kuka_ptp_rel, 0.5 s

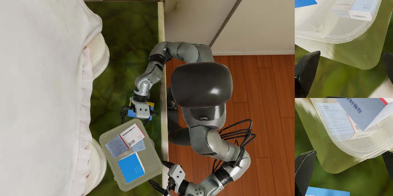R joints -50 -29 42 -37 9 53 38, 229 75 120, 21 82 -54, 94 -2 33, 82. L joints 40 20 49 -28 -18 -16 -64, 133 255 110, 81 -40 -43, -57 -70 -43, 82. Camera 172 153 945, 1 -22 -98, -100 -2 0

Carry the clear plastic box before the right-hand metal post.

R: PTP_REL {A1 6.55, A2 -6.46, A3 -6.67, A4 -3.87, A5 2.27, A6 -4.26, A7 1.97}
L: PTP_REL {A1 -1.28, A2 1.64, A3 -3.45, A4 -5.49, A5 0.64, A6 4.27, A7 1.91}
